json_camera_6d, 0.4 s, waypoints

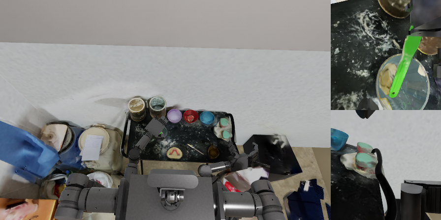R 464 230 1241, 6 -65 76, -94 -30 -19, 124, tips -60 -28 152, -103 -169 146, -79 -190 142, -6 -90 64. L -47 147 1373, -5 53 85, 13 -84 53, 110, tips -60 55 144, -85 176 130, -65 205 125, -11 105 32. Camera 1335, 1 -51 -86
{"right": {"position": [0.464, 0.230, 1.241], "rotation": [-0.348, 0.701, 0.622, -0.936, -0.300, -0.185], "gripper": 0.124, "thumb": [-0.060, -0.028, 0.152], "index": [-0.103, -0.169, 0.146], "middle": [-0.079, -0.190, 0.142], "ring": [-0.006, -0.090, 0.064]}, "left": {"position": [-0.047, 0.147, 1.373], "rotation": [-0.991, -0.131, 0.027, 0.126, -0.840, 0.527], "gripper": 0.110, "thumb": [-0.060, 0.055, 0.144], "index": [-0.085, 0.176, 0.130], "middle": [-0.065, 0.205, 0.125], "ring": [-0.011, 0.105, 0.032]}}

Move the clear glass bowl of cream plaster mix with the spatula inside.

{"right": {"position": [0.464, 0.230, 1.241], "rotation": [-0.348, 0.701, 0.622, -0.936, -0.300, -0.185], "gripper": 0.124, "thumb": [-0.060, -0.028, 0.152], "index": [-0.103, -0.169, 0.146], "middle": [-0.079, -0.190, 0.142], "ring": [-0.006, -0.090, 0.064]}, "left": {"position": [-0.048, 0.151, 1.380], "rotation": [-0.991, -0.131, 0.028, 0.126, -0.841, 0.526], "gripper": 0.113, "thumb": [-0.060, 0.055, 0.144], "index": [-0.085, 0.176, 0.130], "middle": [-0.065, 0.205, 0.125], "ring": [-0.011, 0.105, 0.032]}}
